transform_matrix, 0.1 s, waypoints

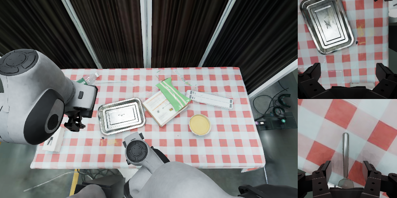R 223 44 32, 0 0 -100, 55 -83 0, 49. L 332 254 320, 1 0 -100, -100 -3 -1, 85. Camera 186 0 884, 38 5 -92, 12 -99 0
right matrix: 0.835 0.551 0.001 0.223 0.551 -0.835 0.001 0.044 0.001 0.000 -1.000 0.032; gripper: 0.049
left matrix: 0.027 -1.000 0.007 0.332 -1.000 -0.027 0.004 0.254 -0.003 -0.007 -1.000 0.320; gripper: 0.085

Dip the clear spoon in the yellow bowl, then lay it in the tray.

right matrix: 0.840 0.543 0.003 0.227 0.543 -0.840 -0.002 0.049 0.002 0.003 -1.000 0.023
